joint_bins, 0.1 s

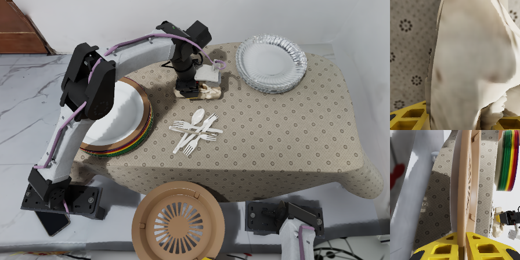R joints 158 136 58 -64 59 56, -127 -106 -21, 70 64 -32, 25 21 95, 6. L joints -38 138 117 -59 10 48, 379 -27 28, 2 -23 -97, -100 -4 -2, 31. Camera -113 -76 784, 42 4 -91, 9 -100 0

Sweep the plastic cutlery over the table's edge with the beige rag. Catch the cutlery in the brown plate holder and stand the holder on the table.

123 128 125 133 129 127 0 128 128 127 128 128 128 0
